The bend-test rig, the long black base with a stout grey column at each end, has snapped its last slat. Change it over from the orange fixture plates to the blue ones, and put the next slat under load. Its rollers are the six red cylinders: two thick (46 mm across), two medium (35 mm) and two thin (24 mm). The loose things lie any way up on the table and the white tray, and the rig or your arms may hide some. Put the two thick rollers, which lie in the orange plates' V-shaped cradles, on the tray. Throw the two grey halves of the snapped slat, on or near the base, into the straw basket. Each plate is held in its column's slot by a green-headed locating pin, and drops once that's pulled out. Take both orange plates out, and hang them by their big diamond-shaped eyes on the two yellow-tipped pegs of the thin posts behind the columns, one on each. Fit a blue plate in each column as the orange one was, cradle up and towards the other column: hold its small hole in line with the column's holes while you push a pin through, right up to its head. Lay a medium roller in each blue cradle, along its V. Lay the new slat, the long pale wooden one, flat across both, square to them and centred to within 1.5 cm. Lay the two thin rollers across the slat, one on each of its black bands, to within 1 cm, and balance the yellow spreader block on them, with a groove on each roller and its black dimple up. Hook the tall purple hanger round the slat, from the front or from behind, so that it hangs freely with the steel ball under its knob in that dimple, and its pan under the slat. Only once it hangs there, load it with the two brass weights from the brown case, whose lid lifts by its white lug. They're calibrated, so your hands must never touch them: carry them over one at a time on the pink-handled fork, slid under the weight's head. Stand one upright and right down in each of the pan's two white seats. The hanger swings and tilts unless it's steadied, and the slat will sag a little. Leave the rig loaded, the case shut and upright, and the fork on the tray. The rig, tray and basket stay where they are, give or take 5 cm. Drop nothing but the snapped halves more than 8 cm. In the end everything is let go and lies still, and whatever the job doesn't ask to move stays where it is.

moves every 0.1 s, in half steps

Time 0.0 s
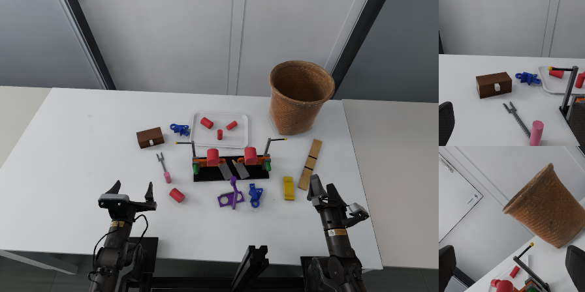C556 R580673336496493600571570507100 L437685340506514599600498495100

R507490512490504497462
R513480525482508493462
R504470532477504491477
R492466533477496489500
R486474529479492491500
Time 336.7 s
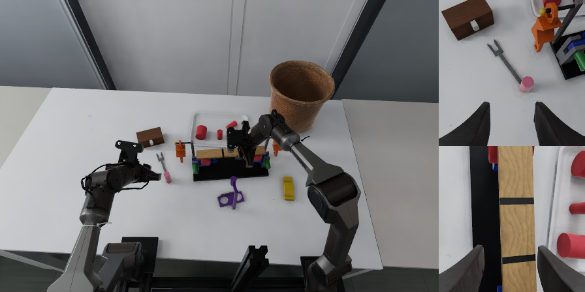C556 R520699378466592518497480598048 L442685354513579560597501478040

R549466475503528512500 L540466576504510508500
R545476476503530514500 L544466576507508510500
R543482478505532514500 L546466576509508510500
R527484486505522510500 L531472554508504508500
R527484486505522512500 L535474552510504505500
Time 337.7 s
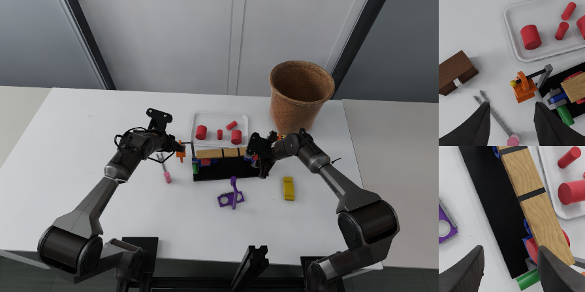C556 R535696368465588532532479593048 L460677377514576564594510468040

R543484478505530514500 L564480563514506501500
R529484486505522510500 L547484548512504501500
R529484486505524510500 L549488547510504499500
R533484484505526512500 L557494551510502499500
R543486480505532514500 L569496558510504497500
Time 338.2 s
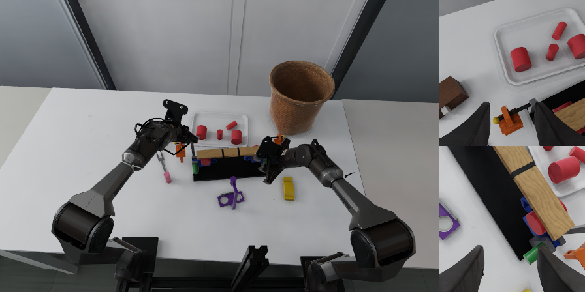C556 R543695363466586539548481585048 L471677387515573567593512466040

R531486486505522510500 L550494543508502498500
R531486486505524510500 L550502543508502498500
R535484484505526512500 L557510547508500496500
R543486478505530512500 L569518554508500496500
R547486475505532512500 L571530552504500494500
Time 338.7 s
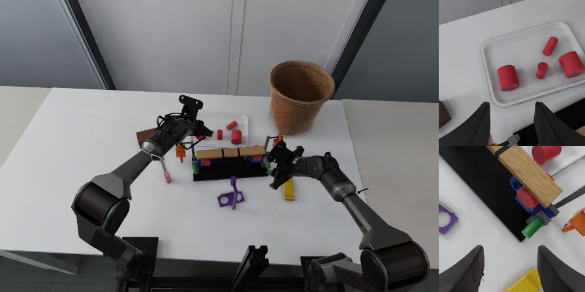C556 R550693358469583546564483575048 L482681396516571568593511466040

R545486476505532514500 L567538550504498494500
R547486477505532512500 L565542547502498494500
R547486477505532512500 L558548543500496494500
R547484475505534512500 L554554539498496494500
R549486475505532512500 L550560537498494492500
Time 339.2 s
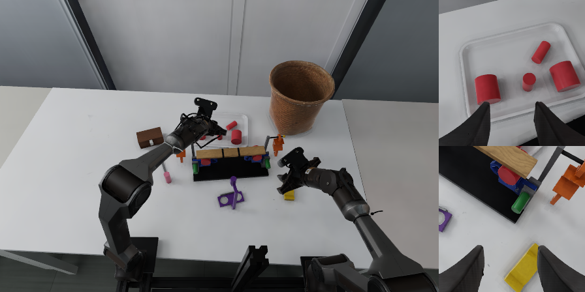C556 R559692352473580553580488558048 L493693404516573566595507469040

R553486473505534512500 L544564534498494492500
R554488471505534510500 L540568532496492494500
R545490474505530510500 L535558526496494494500
R546492469503532510500 L531558522496494494500
R546492469503530510500 L525554519498494494500
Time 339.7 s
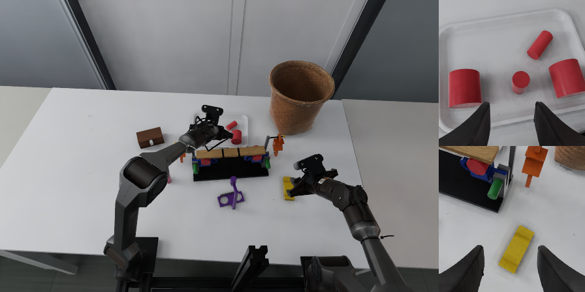C556 R569690347481577561592493538048 L499708409514577563597502475040

R539494472500526508500 L521542517498496496500
R535494474500522508500 L519534517
R529494478500520508500 L517526519502500498500
R527496478500518506500 L517522519502500496500
R515496485500512506500 L515512515
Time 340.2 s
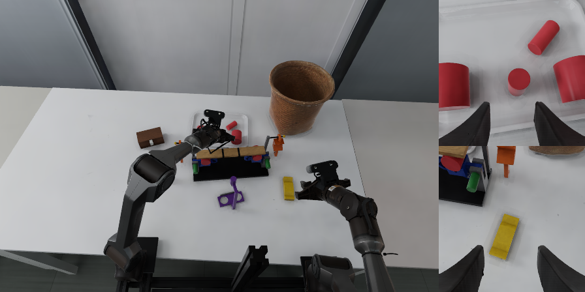C556 R576689343488576564597496523048 L501717411513578561598501478040

R513496487500510506500 L513506513
R511496487500510506500 L513504513
R511496487502510506500 L513504515
R511496487502508506500 L511504515
R511496487502510506500 L509500512
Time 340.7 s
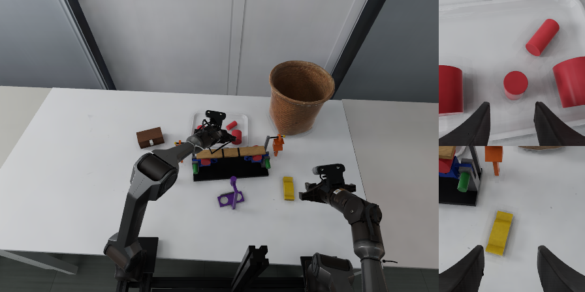C556 R579689341490576565599499516048 L502719412514578561597501477040

R509494489502508504500 L507496510
R506496492 L506494508
R502496494 L506492508
R500498496 L506492508
R498498498 L506494508
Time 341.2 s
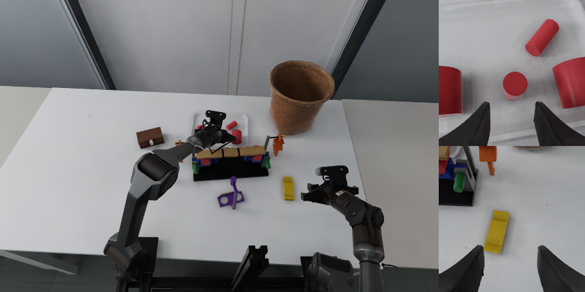C556 R581688340492575565599500512048 L502719412514578561597501477040

R498498498 L504494508
R498496498 L504494506
R498496498 L504494506
R496496498 L504494506
R496496498 L504494506
R496496498 L504494506
R498496498 L504494506
R498496498 L502496506
R498496498 L502498504
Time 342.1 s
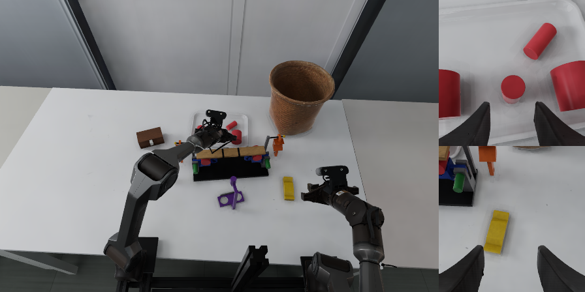C556 R581688340492575565599500512048 L503719413515578561597500477040

R496496498
R496496498
R496496498
R498496498
R498496498
R498496498
R496496498
R496496498
R496496498
R498496498
R498496498
R496498498
R498498498
R498496498 L503510510
R498498498 L503518518
L503520518
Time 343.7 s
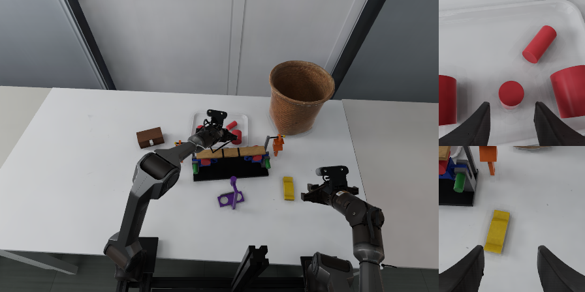C556 R581688339492575565599500512048 L503720415515577562597500477040

L501520516
L501516514
L501514514
L501512512
L501512512
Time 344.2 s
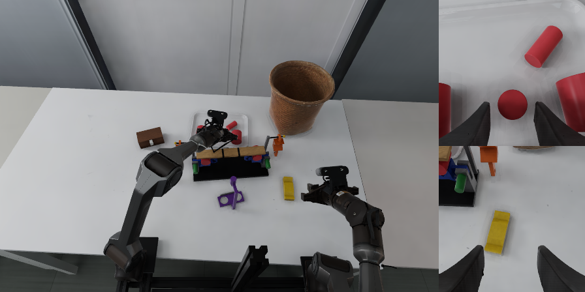C556 R581688339491575566599500513048 L504724418514577562597500477040

L501512512
L501510510
L500506504
hold
L500500500500500500460
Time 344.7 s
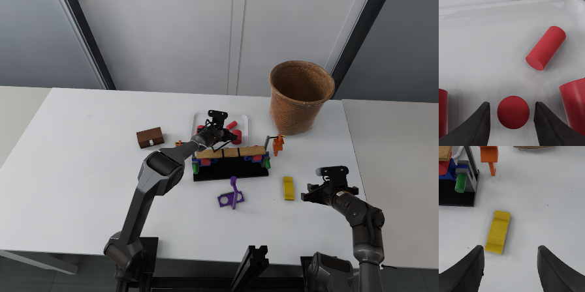C556 R580688339491575566599500513048 L504726419514577562597500477032

L500500500500500500460
L500500500500500500476
L500500500500500500478
L500500500500500500478
L500500500500500500478
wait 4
R484486503502492500491 L500472498
R468474504506482498491 L498446498
R452460507510474495500 L505428480496502492490
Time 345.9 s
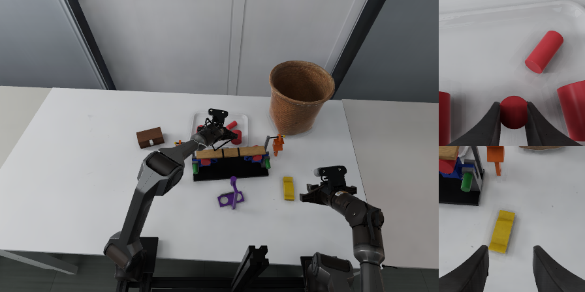C556 R578687339488575566598500518040 L505722419515577562597500477023

R447450511514470495500 L512416463491502482490
R449448513516472495500 L516418455489504479490
R449448511518472493500 L515432443485504477490
R445448513520470493500 L516442435481506475490
R449448515520472493500 L516448433479506475490
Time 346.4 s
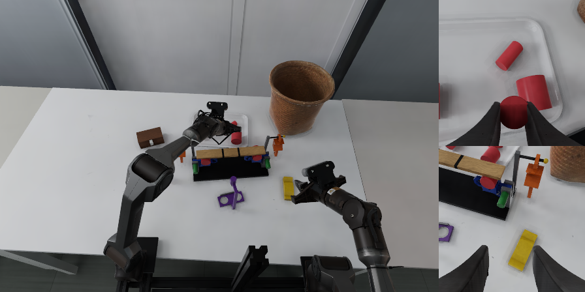C556 R566679340475569568592495539040 L509706411529577556595482475023

R451446519522474493500 L520448431478506473490
R449446521524474491500 L522446429480508471490
R451450521524476491500 L522448431480508473490
R449454523522476493500 L522448431480508471490
R447456523520478493500 L524448427480508471490
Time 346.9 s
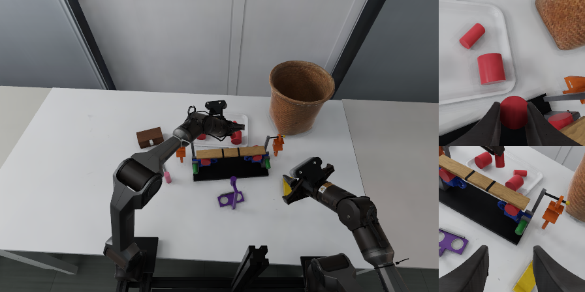C556 R555671342464561570582484555040 L514694399547576546588460475023

R449458523520478493500 L524452429480508473490
R451462523520482493500 L524450427480508471490
R453464523518482495500 L526450424480508471490
R455466522516484497500 L524454427480508471490
R457470520516486497500 L526452424480510471490
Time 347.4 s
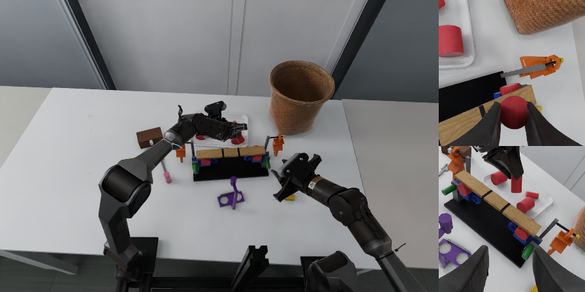C556 R545666344457557570573476564040 L520683386563569536578441478023

R457472520516488495500 L528452420480510469490
R463474518514488495500 L524456427482510471490
R469476520512492497500 L526456422482510471490
R471476518510492499500 L526456420482512469490
R475478513508494500500 L520464431485510475490
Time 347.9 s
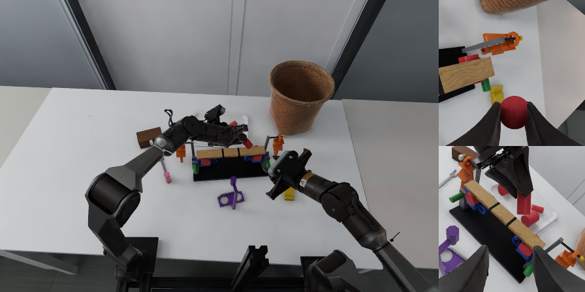C556 R539664346453555569567471569040 L524674374577558527563424484023

R483482513508496500500 L521468437487510477490
R491484511506498502500 L519472441489510479490
R493486510 L517474443489510481490
R495486510 L512480455491510486490
R495486510 L510482459493508488490
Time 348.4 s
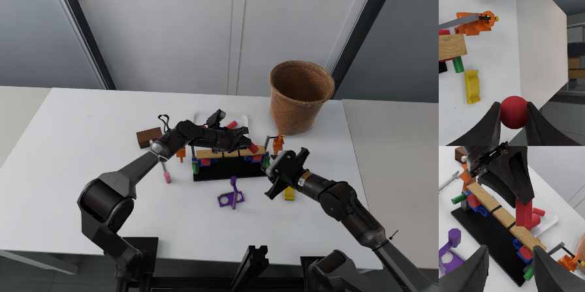C556 R538664346452554569565470569040 L526669366584550521553416488023

R495486510 L508484464493508488490
R495486510 L510486463493508488490
R495486510 L510486465493508490490
R495486510 L508488467496508492490
R495486510 L506488468496508492490
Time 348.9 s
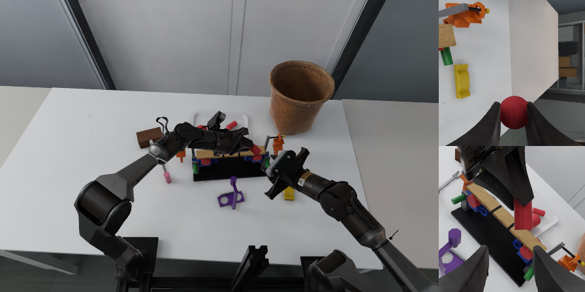C556 R538664346452554569565469569040 L527667363586546519549413490023

R495486510 L506488466495508490490
R496488508 L506488468495508490490
R498492506 L506490472498508492490
R498496504 L505492476498506496490
R498496504 L505494480498506496490
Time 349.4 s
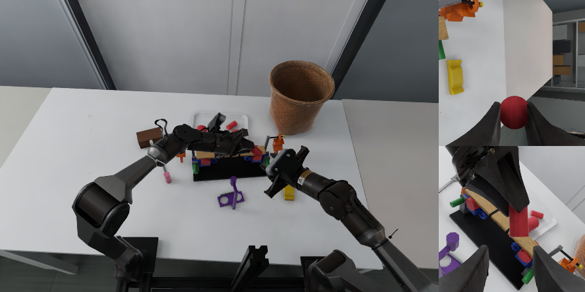C556 R537663347452553570565469569040 L528666361588544518546412491023

R498496504 L503496482498506498490
R498496504 L503496482498506498490
R498496504 L503496482498506498490
R498496502 L503496482498506498490
R498496502 L503496482498506498490
R498496502 L503496482498506498490
R498496502 L503496482498506498490
R498496502 L501496486
R498496502 L501498490
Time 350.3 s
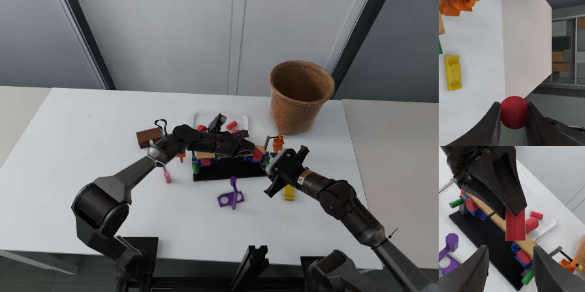C556 R537662347452553570566469569040 L528666359589543516545411490023

L500500494
hold
hold
hold
hold
hold
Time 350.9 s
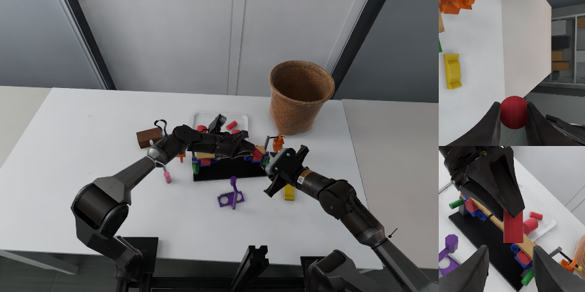C556 R537662347452553570566469569040 L528666359589543515545411490023

hold
hold
hold
R493510514
R485520527
R485520527502498500500
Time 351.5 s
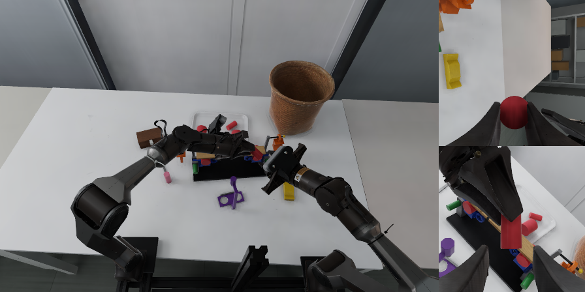C556 R536664350452553570566469569040 L528666359589543515545411490023

R485520523
R487522519
R491522517
R493522514
R494522508
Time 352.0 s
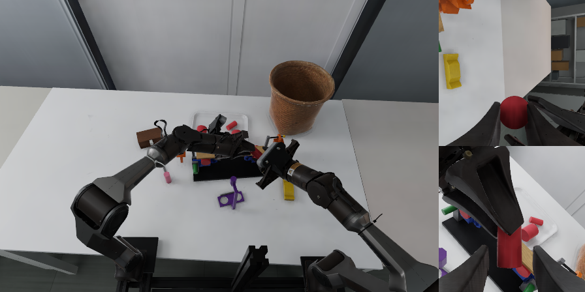C556 R533666355451552570565468569040 L528666359589543515545411490023

R494520506
R492520508
R492522508
R494518504
R498514500
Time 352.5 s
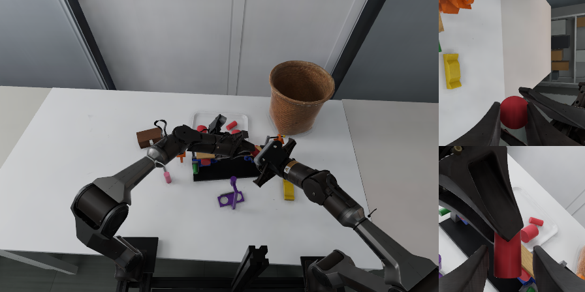C556 R532668357452552570566468569040 L528666359589543515545411490023

R500512496
R500512496498500500460
R500512496498500500460
R502512496498500498476
R502510498498500498478
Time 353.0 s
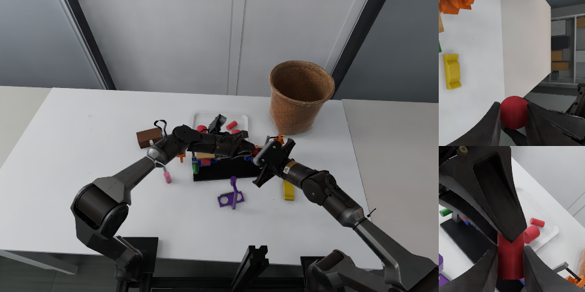C556 R531668357451552570565468569023 L528666359589543515545411490023

R502510498498500498478
R504512498498500498478
R502510496
R502510496
R502512498
R502510498
R502510498
R502510498
R502510498
R502510498
R502510496
R502510496
R502510498
R502512498
R502510498
R502510498
R502510498
R502510496
R502510496
R502510498
R504510498
R502510498
R502510498
R502510498
R502510496
R502510496
R502510498
R502510498 L500500500500500500522
R502510498 L500500500500500500522
R502510498 L500500502500500500517
R502510496 L500500504
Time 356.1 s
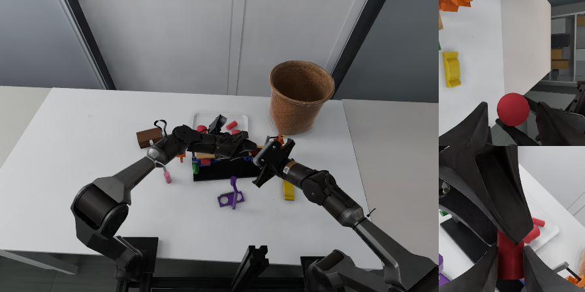C556 R531668357451552570565469569023 L528666358589543514545411490043

R502510496 L500500504
R502510496 L500498506
R504510498 L500500506
R504510498 L500500506
R502508496 L500500506
R502510496 L500500506
R504510496 L500498506
R504508498 L500500504
R502510498 L500500504
R502510496 L500500504
R504510496 L500500504
R502510496 L500500506
R502510496 L500500504
R502510496
R504510498
R504508498
R502510496
R502510496
R504510496
R504510496
R502510496
R502510496
R504510496
R504510498
R502510498
R502510496
R504510496
R504510496
R502510496 L478492497
R502510496 L456482492
R502514500496504500490 L431486488502498506500
R500518504494506500490 L415494481505498514500
R498518506492508500490 L421504478505498516500
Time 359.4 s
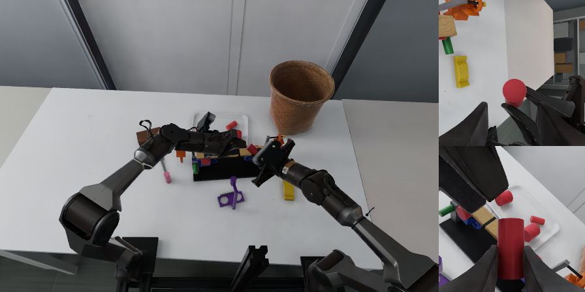C556 R531669357452553570567470568023 L518663358587545518548413488043

R497522510490512501490 L421518478507496522500
R495524516486516501490 L419528478510494528500
R495520518488518503490 L425532480510494528500
R495524520484522501490 L421532482510494528500
R493530522480524501490 L417534483510492530500
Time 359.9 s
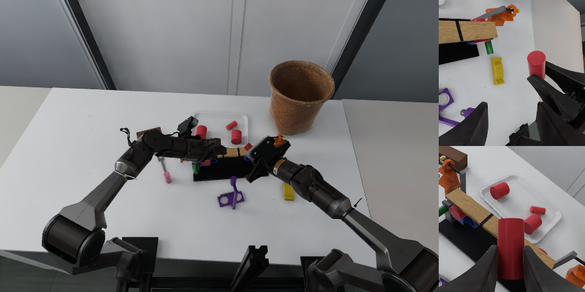C556 R529673361460558571575477562023 L503667355577558526563424483043

R495530520480524501490 L423532484509494526500
R497532522480526501490 L421534482510492528500
R497534524480528501490 L417534483512492529500
R499530522482526501490 L423532482510494528500
R499530522480526501490 L421532482510494528500
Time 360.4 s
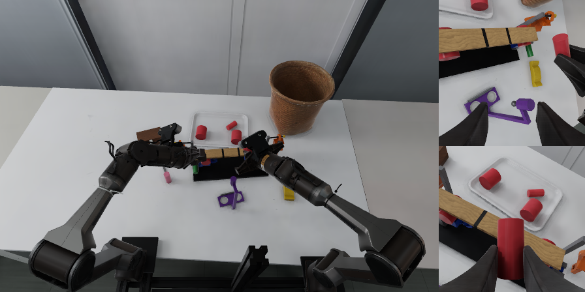C556 R526679367471566569586487549023 L487672353563568536577439480043

R499532524480526501490 L417534483510492530500
R499530522480524499490 L421532482510494528500
R499530522480526499490 L419534482512494529500
R499530522480528499490 L417536483512494529500
R501528518482526501490 L423534482512494527500
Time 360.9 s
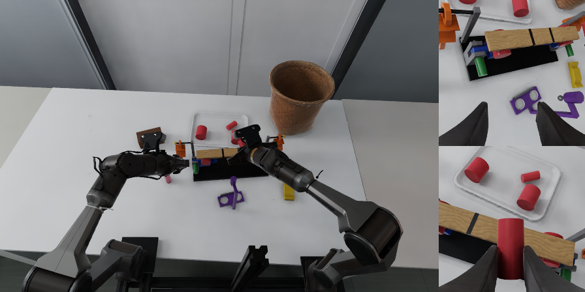C556 R524685372481574564593494535023 L471677351547575546588457479043

R501528518482524499490 L421532484512492527500
R501528518482524499490 L417532485512492529500
R501524514482522499490 L423528486512492527500
R501524512482522501490 L421530488514494529500
R501524512482522501490 L421528488514492529500
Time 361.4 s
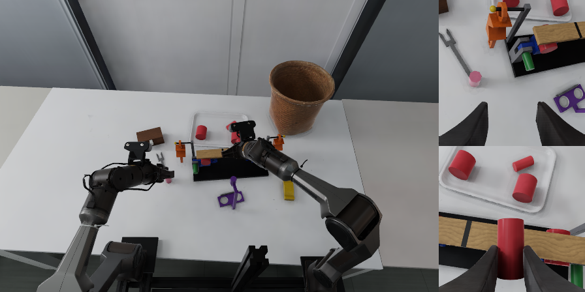C556 R522690377489581558598498522023 L455682349530578555595476481043

R502520508486518501490 L435524492511494523500
R506518506488516499490 L441520491509494520500
R508514504488514499490 L448518493509496518500
R508512504488512499490 L454518493509496518500
R510508499492510498490 L470514494507498512500
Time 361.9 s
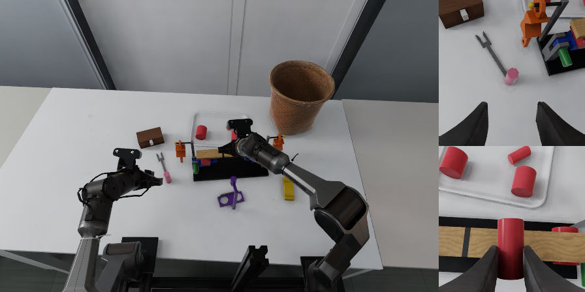C556 R520693379492584554599500513023 L444686347518577561598490483043

R512508499492508498490 L474512495504496508500
R512506499494508498490 L474510495504496508500
R512506499494506498490 L476510495504496508500
R512506497494506498490 L480510495504498506500
R512504497494506498490 L486510497
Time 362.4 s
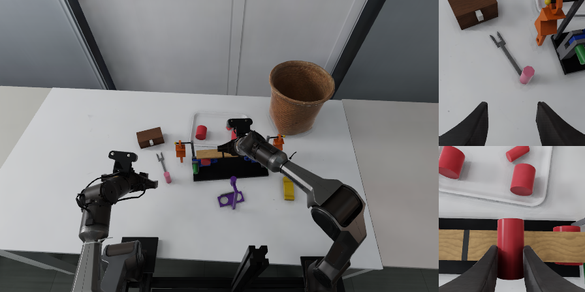C556 R520694380493585552599501511023 L439687347513577563599497484043

R512504497496506496490 L486508497504498504500
R512502495496504496490 L486508497504498504500
R512502495 L486508497504496504500
R512502495 L490508497
R512502495 L496506498
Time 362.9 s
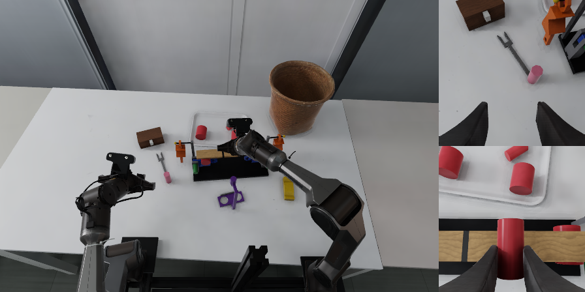C556 R520694380494585552600502509023 L437688346510576564599500485043

R512502495 L498506498
R512502495 L500504498
R512500495 L500504498
R512500495 L500504498
R508500498 L500504498
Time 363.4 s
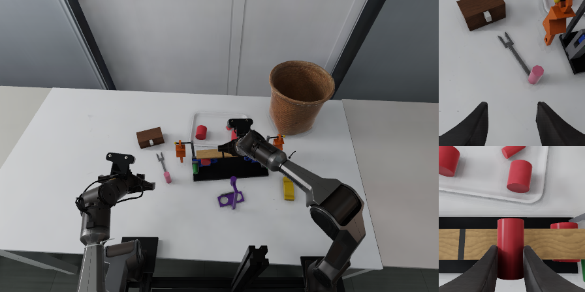C556 R521695379495586551600501509023 L437688346510576565599500485043

R506498498 L500504498
R506498498 L500504498
R506498498 L500504498
R504498500 L500504498
R504498498 L498504498
R504498498 L498504498
R504498500 L500504498
L500504498
L500504498
L500504498
L500504498
L500504498
L500504498
L500504498
L500504498
L500504498
L500504498
L498504498
R500510502 L498504498
R500522506 L500504498
R498526506500498502490 L500504498
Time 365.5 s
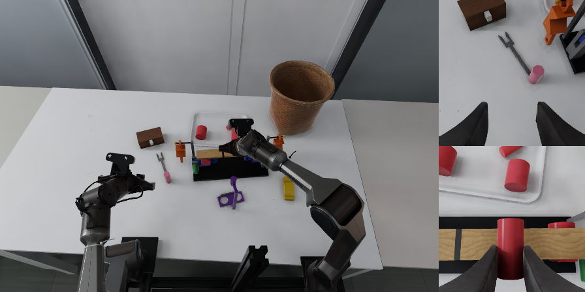C556 R522695380496586550600500508023 L437688346509576565599501485043

R498530506 L500504498
R498532504
R496534504
R496532502
R496532502
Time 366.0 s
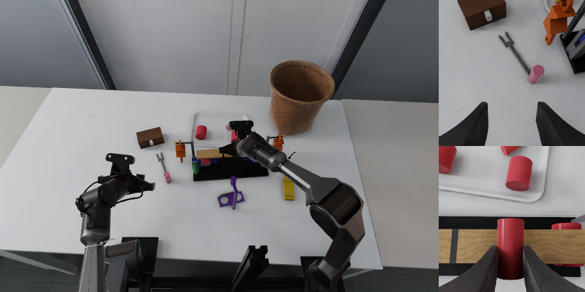C556 R522699380494586550600501509023 L436688346510576565599500485043

R498532502
R498526502
R500520502
R500516502502498498514
R500516502502498498514
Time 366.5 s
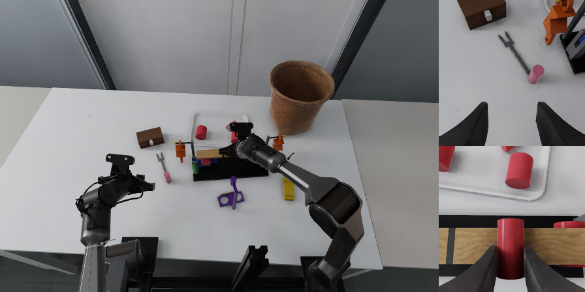C556 R522701380494586550600501509030 L437689346510575565599500485043

R498514502500498498511
R498512502
R498512502
R498512502
R498512502
R498512502
R498510502
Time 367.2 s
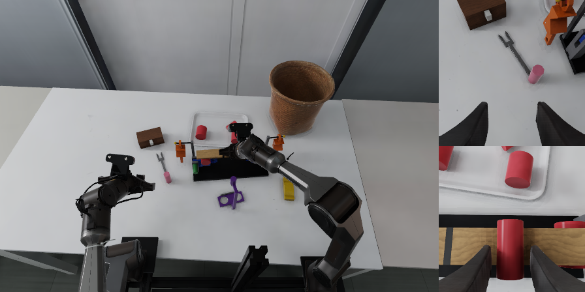C556 R522702380495586550600501509036 L437689346510575565599500485043

R498506502
hold
hold
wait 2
R503480486 L519496519500506500492
R506458472 L536494538498512500492
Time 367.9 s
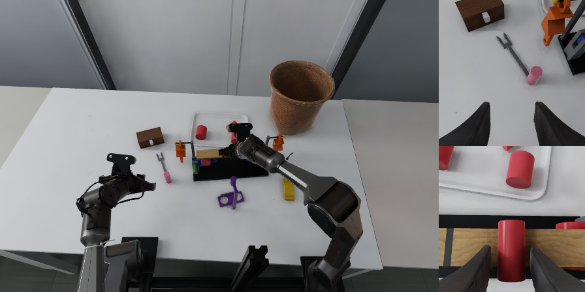C556 R522701380494586550600501509036 L438688347511575565599500483038

R526452457502500498500 L549486557500514500500
R545456445504500498500 L552486567498514500500
R559468441 L554486571500514500500
R569480442504500498500 L554488571500514502500
R573484448506498500500 L556488573500516502500
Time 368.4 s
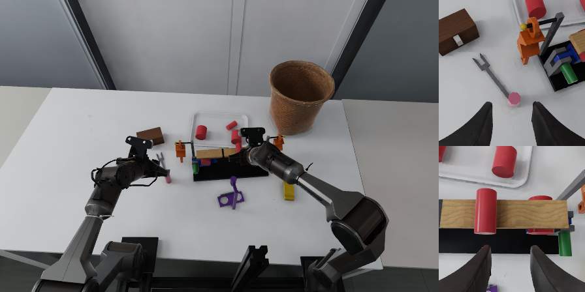C556 R531694370495585552600500509036 L450687360519576562596499472036

R575488452508498500500 L558490573500516502500
R550490469506498502500 L541494552498510502500
R550488469508498502500 L541494550500510502500
R558488465508496500500 L547498555500512502500
R570488456508496500500 L556498567500516502500
